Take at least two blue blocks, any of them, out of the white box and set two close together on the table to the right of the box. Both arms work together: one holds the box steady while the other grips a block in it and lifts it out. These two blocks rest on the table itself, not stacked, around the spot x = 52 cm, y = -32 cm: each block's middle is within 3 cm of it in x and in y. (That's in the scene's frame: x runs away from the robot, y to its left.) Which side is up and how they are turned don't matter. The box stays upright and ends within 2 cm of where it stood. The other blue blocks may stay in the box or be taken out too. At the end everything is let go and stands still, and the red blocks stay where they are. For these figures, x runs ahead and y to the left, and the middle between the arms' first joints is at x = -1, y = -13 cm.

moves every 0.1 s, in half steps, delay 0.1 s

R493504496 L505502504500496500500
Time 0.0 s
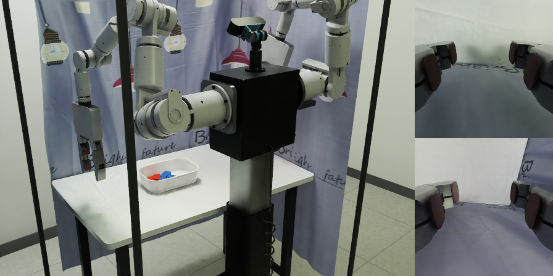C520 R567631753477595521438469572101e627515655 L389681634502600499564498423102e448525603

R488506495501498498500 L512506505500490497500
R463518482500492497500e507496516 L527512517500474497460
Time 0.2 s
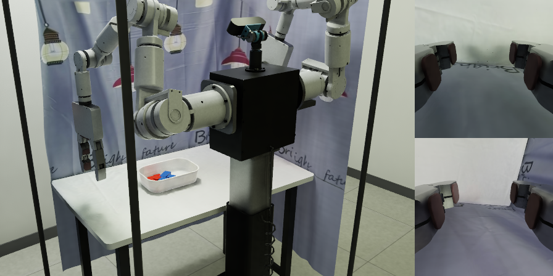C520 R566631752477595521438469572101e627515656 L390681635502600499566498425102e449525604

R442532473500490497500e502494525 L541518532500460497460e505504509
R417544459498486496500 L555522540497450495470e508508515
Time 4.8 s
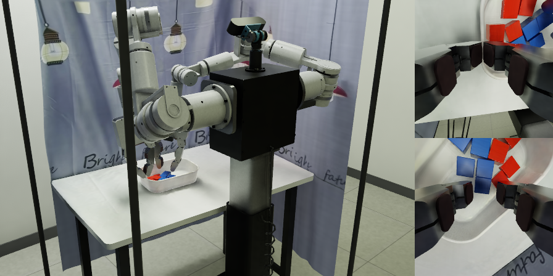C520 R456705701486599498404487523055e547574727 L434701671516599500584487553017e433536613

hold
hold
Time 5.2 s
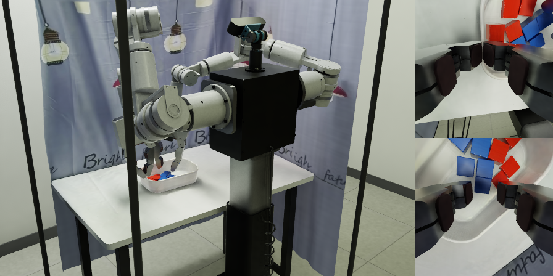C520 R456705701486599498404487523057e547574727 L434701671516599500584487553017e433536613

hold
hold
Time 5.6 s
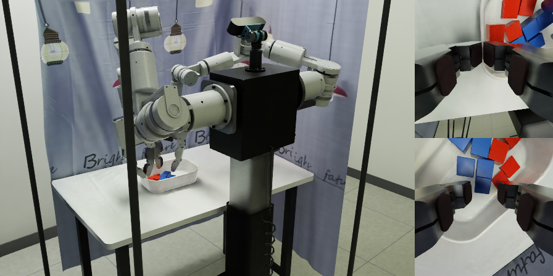C520 R456705701486599498404487523052e547574727 L434701672516599500584487553017e433536613

L500502500
L500504500
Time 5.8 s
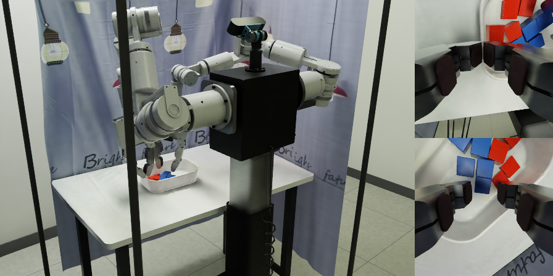C520 R456705701486599498404487523057e547574727 L434701672516599500584487553017e433536613

L500504500
L500504500
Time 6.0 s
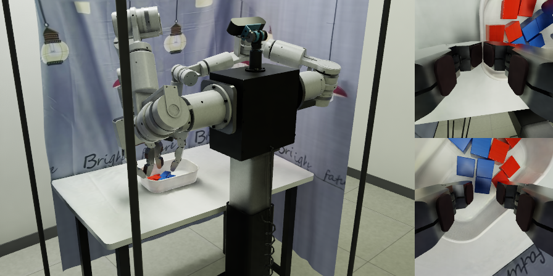C520 R456705701486599498404487523056e547574727 L434702672516599500584486553017e433536613

L500504500
L501504498
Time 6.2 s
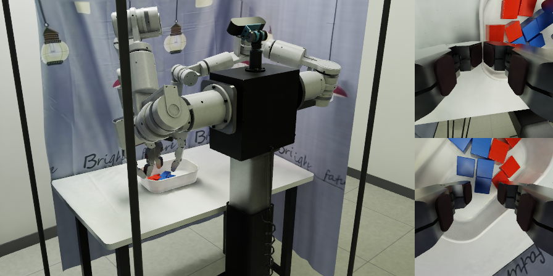C520 R456705701486599498404487523052e547574727 L435702672516599500584486553017e432537613

L501504498
L501504498
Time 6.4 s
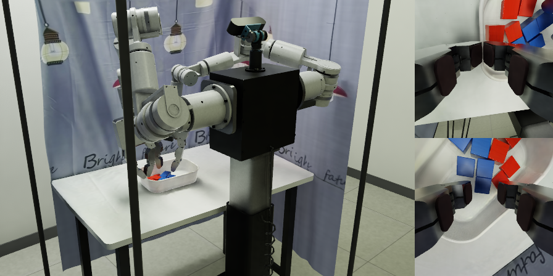C520 R456705701486599498404487523057e547574727 L435702672516599500584486553017e433537613

L500504500
L500504500
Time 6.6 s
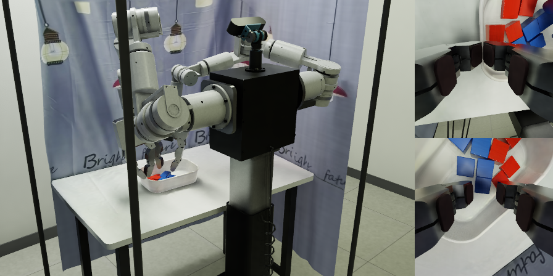C520 R456705701486599498404487523056e547574727 L435703672516599500584486553017e432537613

L501504498
L501504498
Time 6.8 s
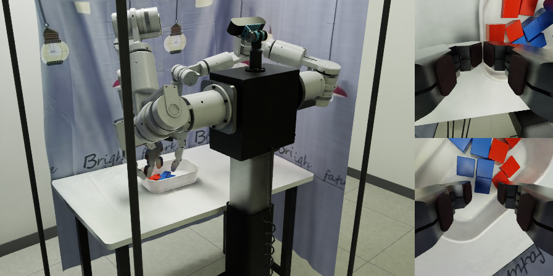C520 R456705701486599498404487523052e547574727 L435703672516599500584486553017e432537613

hold
hold
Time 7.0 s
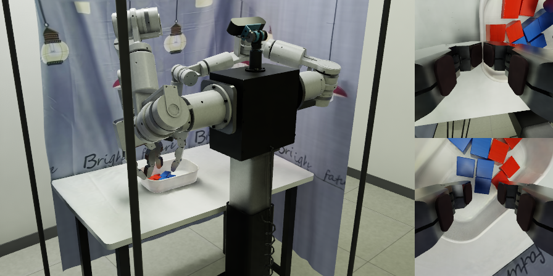C520 R456705701486599498404487523057e547574727 L435703672516599500584486553017e432537613

hold
hold
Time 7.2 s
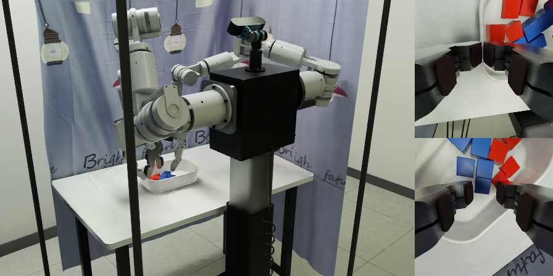C520 R456705701486599498404487523056e547574727 L435703672516599500584486553017e432537613

hold
hold
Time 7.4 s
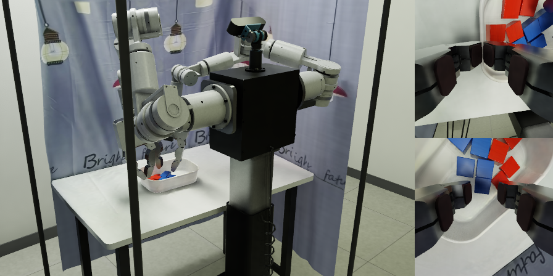C520 R456705701486599498404487523052e547574727 L435703672516599500584486553017e432537613

hold
hold
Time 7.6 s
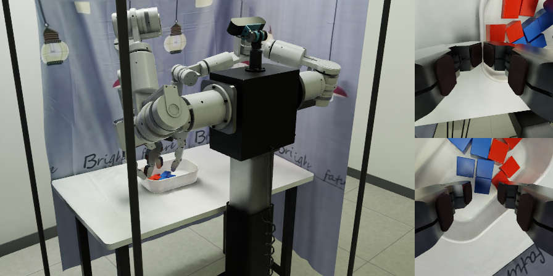C520 R456705701486599498404487523057e547574727 L435703672516599500584486553017e432537613

hold
hold
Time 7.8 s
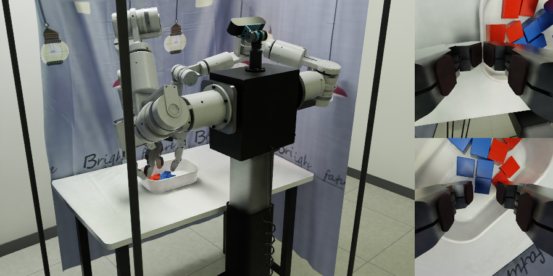C520 R456705701486599498404487523056e547574727 L435703672516599500584486553017e432537613

hold
hold
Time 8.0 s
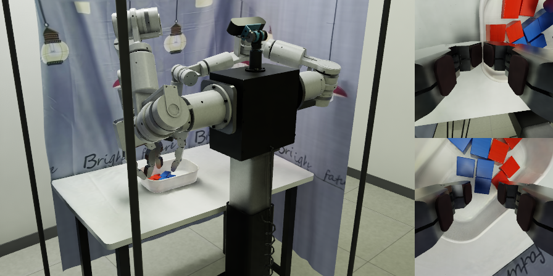C520 R456705701486599498404487523052e547574727 L435703672516599500584486553017e432537613

hold
hold
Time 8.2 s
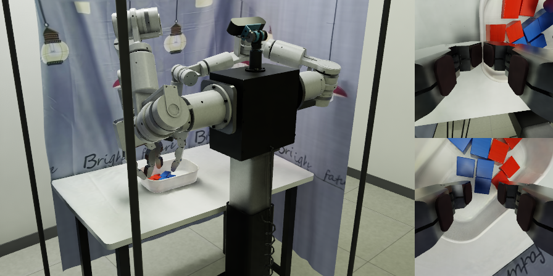C520 R456705701486599498404487523056e547574727 L435703672516599500584486553017e432537613

hold
hold
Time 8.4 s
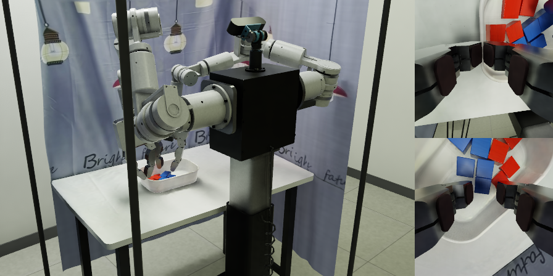C520 R456705701486599498404487523057e547574727 L435703672516599500584486553017e432537613

hold
hold
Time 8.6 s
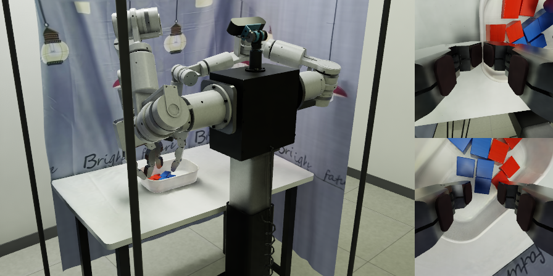C520 R456705701486599498404487523052e547574727 L435703672516599500584486553017e432537613

hold
hold
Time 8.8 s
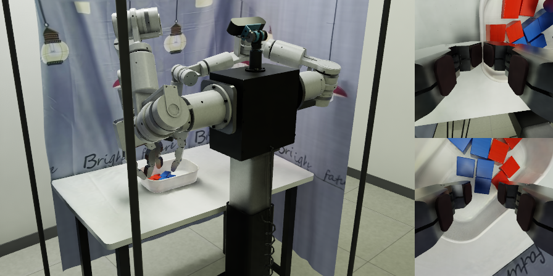C520 R456705701486599498404487523056e547574727 L435703672516599500584486553017e432537613

L500500500
R500500500500500500505
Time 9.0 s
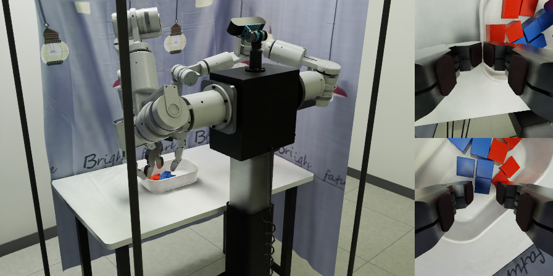C520 R456705701486599498404487523057e547574727 L435703672516599500584486553017e432537613

hold
hold
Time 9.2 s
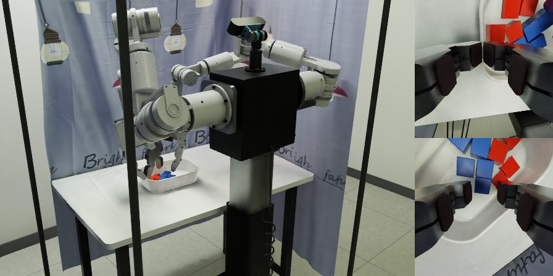C520 R456705701486599498404487523052e547574727 L435703672516599500584486553017e432537613

R498500499500500500505
hold
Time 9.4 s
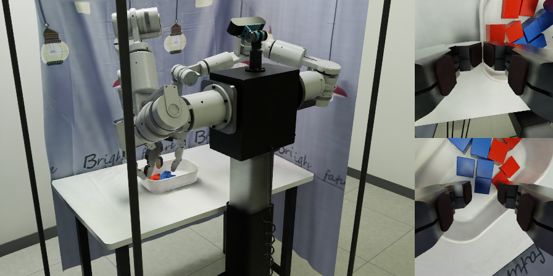C520 R456705701486599498404487523055e547574727 L435703672516599500584486553017e432537613

hold
R500500500500500500505
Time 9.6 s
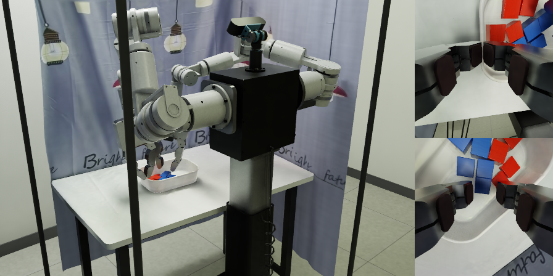C520 R456705701486599498404487523057e547574727 L435703672516599500584486553017e432537613

hold
hold
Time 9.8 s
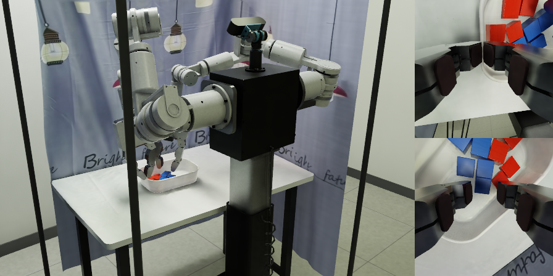C520 R456705701486599498404487523052e547574727 L435703672516599500584486553017e432537613

R500502500500500500505 L501500498
hold
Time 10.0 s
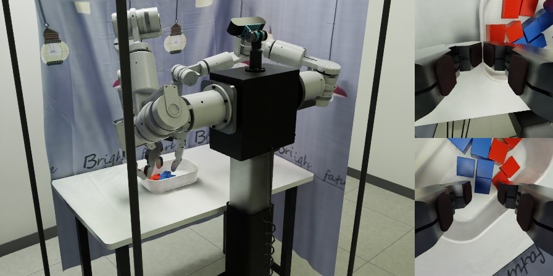C520 R456705701486599498404487523055e547574727 L435703672516599500584486553017e432537613

hold
hold
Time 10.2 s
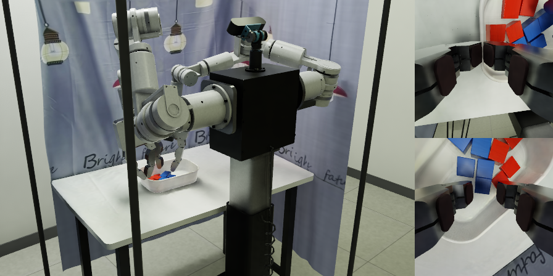C520 R456705701486599498404487523057e547574727 L435703672516599500584486553017e432537613

hold
hold
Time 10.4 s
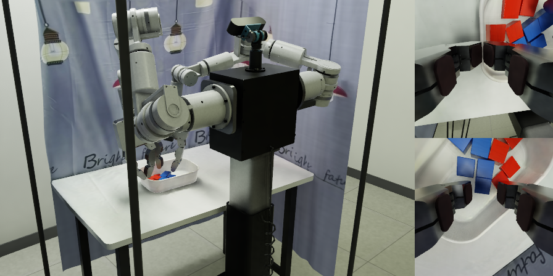C520 R456705701486599498404487523052e547574727 L435703672516599500584486553017e432537613

R500500500500500500505
hold
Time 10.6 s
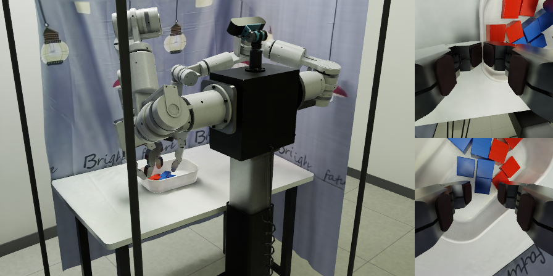C520 R456705701486599498404487523055e547574727 L435703672516599500584486553017e432537613

hold
R500500500500500500505
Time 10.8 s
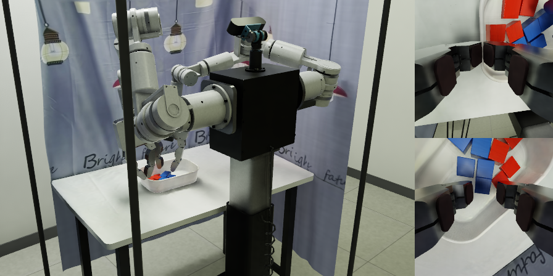C520 R456705701486599498404487523057e547574727 L435703672516599500584486553017e432537613

R501504498
R501508498
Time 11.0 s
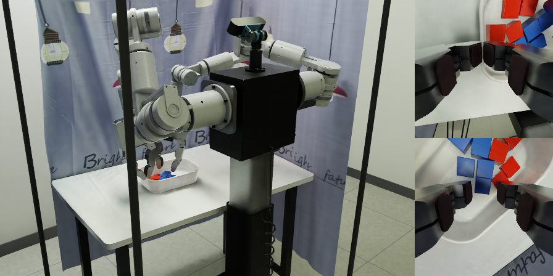C520 R456705701486599498404487523052e547574727 L435703672516599500584486553017e432537613

R501514498500502500505
R500518500e499530517
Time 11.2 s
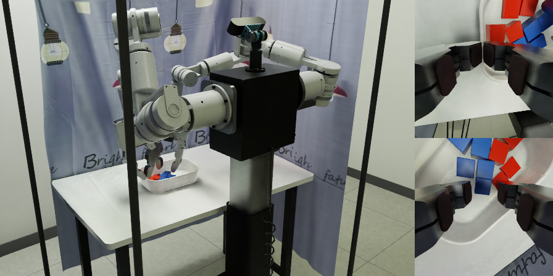C520 R456706701486599498404486524055e547576727 L435703672516599500584486553017e433537613

R502512501e502532520
R502514494
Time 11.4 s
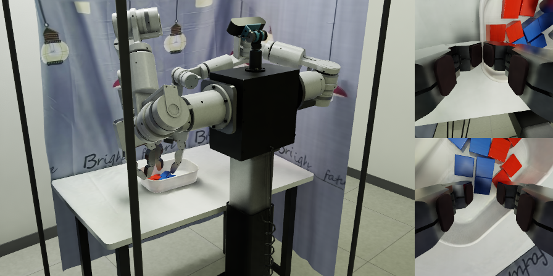C520 R456708701486599498404487524057e546578729 L435703672516599500584486553017e433537613

R501516498
R503512500
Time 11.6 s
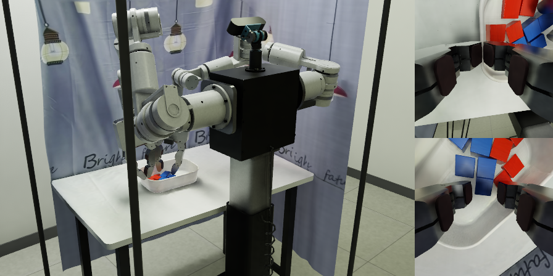C520 R456709701486599498404487524053e546580729 L435703672516599500584486553017e433537613

R500512500e500526513
R498514499e500534513
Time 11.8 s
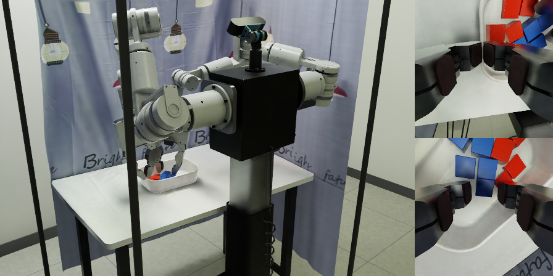C520 R456710701485599499404486523055e546582730 L435703672516599500584486553017e433537613

R502514494
R501512496500500500505
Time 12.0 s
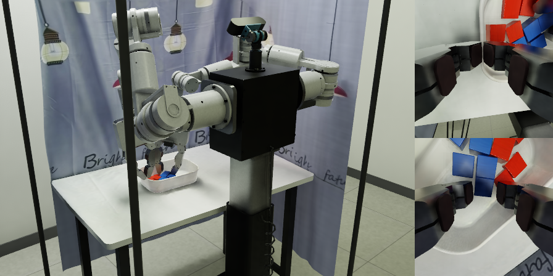C520 R456712701486599498404487524057e546584731 L435703672516599500584486553017e433537613

R500506500500500500491
R501502498500500500493e502520510
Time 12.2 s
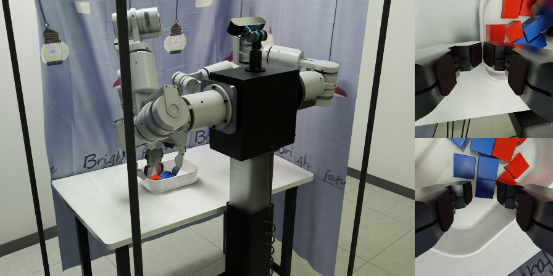C520 R456713701486599498404486524042e546586731 L435703672516599500584486553017e433537613

R500500500500500500493e503524513
R501502496497500500487
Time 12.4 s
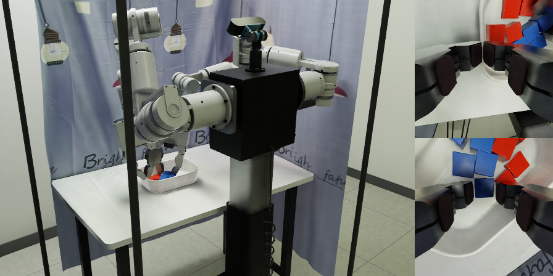C520 R456713701485599498404486524036e546587732 L435703672516599500584486553017e433537613

hold
hold
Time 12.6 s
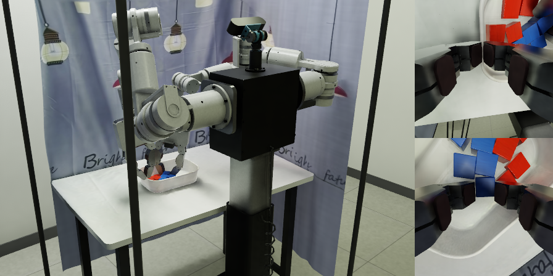C520 R456713700486599497404487524031e546588732 L435703672516599500584486553017e433537613

R500500500500500500506
hold
